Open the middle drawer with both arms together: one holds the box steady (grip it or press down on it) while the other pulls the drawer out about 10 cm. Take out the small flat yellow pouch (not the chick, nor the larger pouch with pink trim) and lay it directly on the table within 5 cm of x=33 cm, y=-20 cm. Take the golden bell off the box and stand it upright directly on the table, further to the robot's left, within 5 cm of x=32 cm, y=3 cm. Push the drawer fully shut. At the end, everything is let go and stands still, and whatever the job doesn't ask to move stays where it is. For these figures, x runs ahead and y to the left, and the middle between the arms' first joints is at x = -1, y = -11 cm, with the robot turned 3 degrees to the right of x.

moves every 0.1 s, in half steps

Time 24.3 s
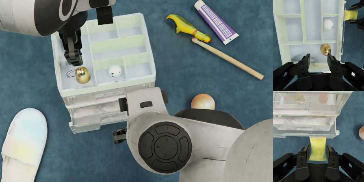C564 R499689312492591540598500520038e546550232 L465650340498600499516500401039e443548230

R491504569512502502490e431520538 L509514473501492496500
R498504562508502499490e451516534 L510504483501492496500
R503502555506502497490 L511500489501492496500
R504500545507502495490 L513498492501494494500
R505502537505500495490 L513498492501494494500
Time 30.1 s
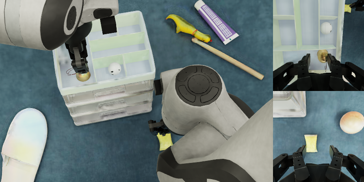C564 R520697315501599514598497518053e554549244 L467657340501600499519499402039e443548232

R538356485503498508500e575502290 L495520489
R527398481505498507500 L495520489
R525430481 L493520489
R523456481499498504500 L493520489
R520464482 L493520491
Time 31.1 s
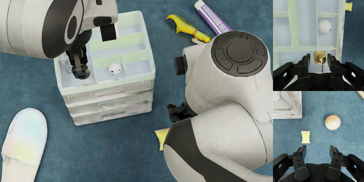C564 R528674314500599514598497518053e566550213 L467661339501600499520499402039e443548233

R503466492499498506500 L498490500
R503472492499498506500 L498490500
R501478492501498506500 L498490500
R499482492501498506500 L498490500
R499486492501498506500 L498490500
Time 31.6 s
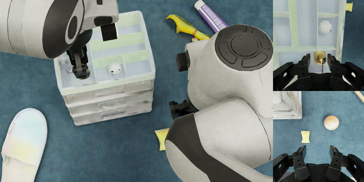C564 R529671314500599514598497518053e566551211 L467661339501600499520499402039e443548233

R499488490499498506500 L496490499
R499488490499498506500 L496492498
R499488492 L497494496
R501490494 L497496496
R501496494 L499498496
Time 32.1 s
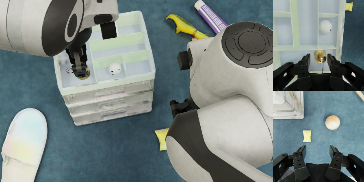C564 R528670314498599513598500519053e567552209 L467660339500600499520499402039e443548232

R503502494
R502506496
R500506498
hold
hold
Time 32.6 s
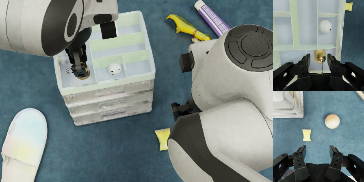C564 R529670313497599513598500519053e568552207 L467660338500600499520499402039e443548232

R498500504
R498500504
R498500504
R498500504
R498500504
R498500504
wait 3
L500500502502500500461
L500500502502500500461
L500500502502500500464
L500502500502500500474
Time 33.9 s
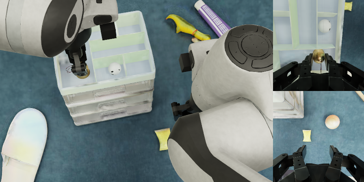C564 R529670313497599514598500519053e568552207 L466660338500600499520499402027e443548232

L500502502502500500474
L500500502502500500474
hold
hold
hold
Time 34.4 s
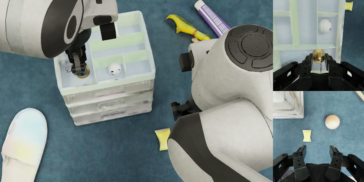C564 R529669313497599514598500519053e568552208 L466660339500600500520500402027e443548231

hold
hold
hold
L502474500
L502446500
L500420498
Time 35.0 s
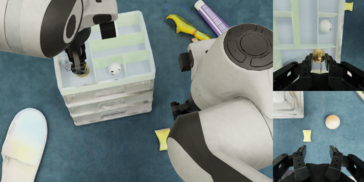C564 R529670313497599513598500519053e567552208 L466657339500600501520501402027e443548230

L501402494
L499410480496510499490
L496426467496522499490
L492456451496538498490
L490476438496550498490
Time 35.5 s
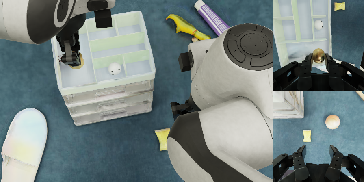C564 R529670313497599513598500519053e567552208 L465644335498600502511502401027e443548220

L489492426494556497490
L489498416494558497490
L489498414497560496490
L489496414497560496490
L489496416497560496490
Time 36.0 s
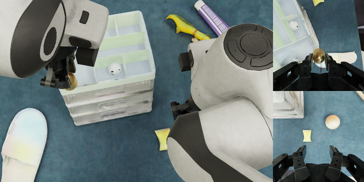C564 R529670313497599513598500519053e567552208 L463645322498600501478500402027e440550208

L489498416497560496490
L490502424499560496490
L491508430499560496490
L490522434498560498490
L492534436496560498490
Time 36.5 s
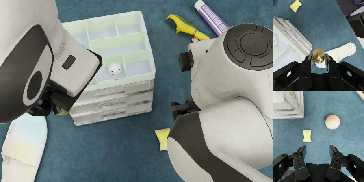C564 R529670313497599513598500519053e567552208 L460648310498600501447499416027e435554197

L494556451497556496490
L498572466499550496490
L501582478501546496490
L502590488499542496490
L505592495499540496490
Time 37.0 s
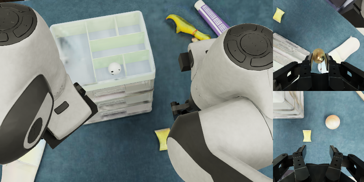C564 R529670313497599513598500519053e567552208 L459662303498600502426500433027e431555195

L506596503497540496490
L505574507494530497490
L505578511492530499490
L506584515492532499490
L506596515494536499490
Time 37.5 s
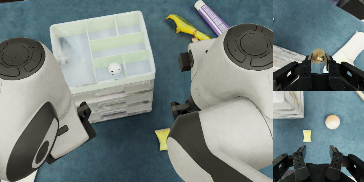C564 R529670313497599513598500519053e567552208 L459676303499600503415501447027e432552204

L504580513492528499490
L503586510492528499490
L502590512492532499490
L502594514494532499490
L500584512494528501490
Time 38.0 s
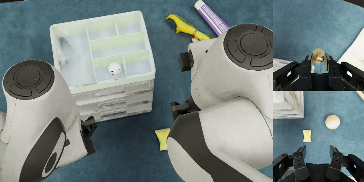C564 R529670313497599513598500519053e567552208 L460690303500600503408501462027e435549219

L498578512492522501490
L498568514494518501490
L498558516494514501490
L498552516494510501490
L498546518496508501490
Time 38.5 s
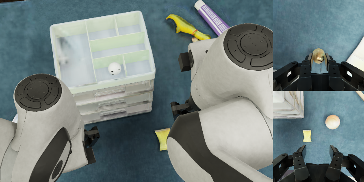C564 R529670313497599513598500519053e567552208 L460699302500600502405501468027e439548233

L497540520496506499490
L497530520496506499490
L495530520496506501490
L497530520496504501490
L497532520
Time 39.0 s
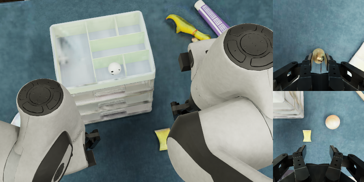C564 R529670313497599513598500519053e567552208 L460703302500600502405501469027e441549238

L497534520496504501490
L497530520496504501490
L497526520494504501490
L497520520496504499490
L499516520
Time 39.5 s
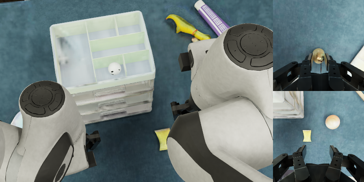C564 R529670313497599513598500519053e567552208 L460705302500600502405500470027e442549242

L497516520
L498516518
L498516516
L499514510
L499512504
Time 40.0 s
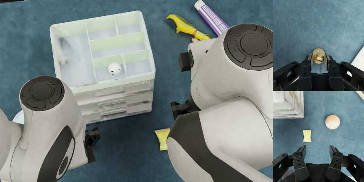C564 R529670313497599513598500519053e567552208 L460706304500600501404500471027e443550245

L500506500
hold
L501496496
L499496496
L499496496
L499496496
L499496496
L499496496
L499496496
L499496496
L499496496
L499496496
L499496496
L499496496
L499496496
L499496496
L501496496
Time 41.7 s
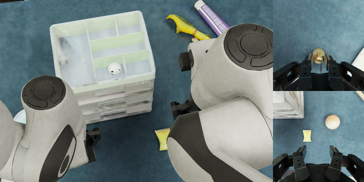C564 R529670313497599513598500519053e567552208 L460707304500600500404500471027e444550246

hold
hold
L501496504
L501496504
L501498504
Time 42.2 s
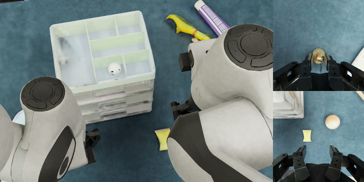C564 R529670313497599513598500519053e567552208 L460707304500600500404500471027e444550246

hold
hold
hold
L500500502498500502525
L500500502498500502525
L500500502498500502525
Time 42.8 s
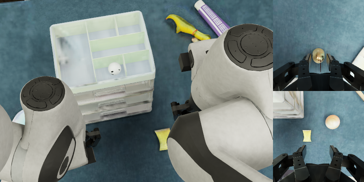C564 R529670313497599513598500519053e567552208 L460707304500600500404500471035e444550245

L501500504500500500516
hold
hold
hold
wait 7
L500478500
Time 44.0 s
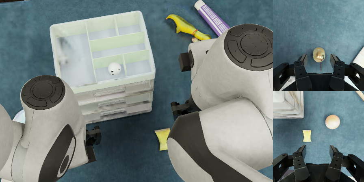C564 R529670313497599513598500519053e567552208 L460707304500600500404500471051e443550244

L500456500
L500432500
L500414500
L496406499
L494404497
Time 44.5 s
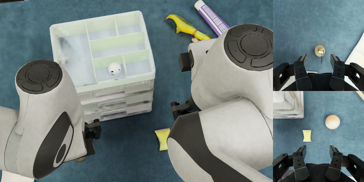C564 R529670313497599513598500519053e567552208 L461696305501600498404500472051e439548233

L495432495
L493458495
L493484493
L491500491
L491506491
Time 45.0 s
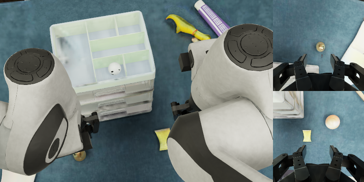C564 R529670313497599513598500519053e567552208 L461689305502600499404502472051e435548223

L491506491
L495504495
hold
hold
L500498502
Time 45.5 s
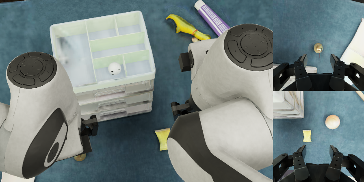C564 R529670313497599513598500519053e567552208 L460690304500600499404500471051e435548223

L500498502
hold
hold
hold
hold
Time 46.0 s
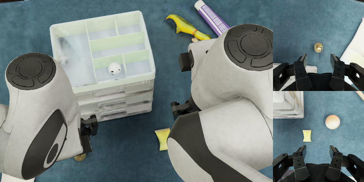C564 R529670313497599513598500519053e567552208 L460690304500600500404500471051e435548222

hold
hold
hold
hold
hold
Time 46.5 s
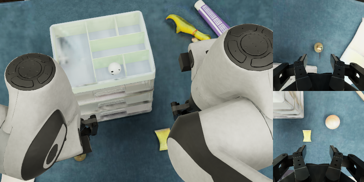C564 R529670313497599513598500519053e567552208 L460689304500600500404500471051e435548222

hold
hold
hold
hold
hold
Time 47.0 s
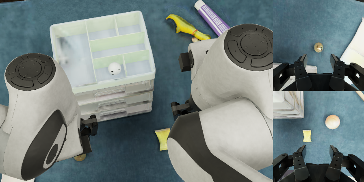C564 R529670313497599513598500519053e567552208 L460689304500600500404500471051e435548222

hold
hold
hold
hold
hold
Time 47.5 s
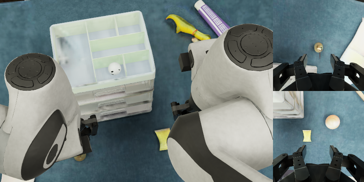C564 R529670313497599513598500519053e567552208 L460689304500600500404500471051e435548222

done
